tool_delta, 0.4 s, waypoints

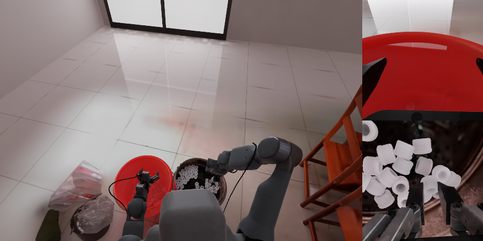R 203 1181 556, -8 99 10, 28 -8 96, 18. L -217 1144 624, 10 29 95, 99 2 -11, 101. Camera 1503, -1 74 68, 100 1 0

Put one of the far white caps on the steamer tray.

R499498475500500500491
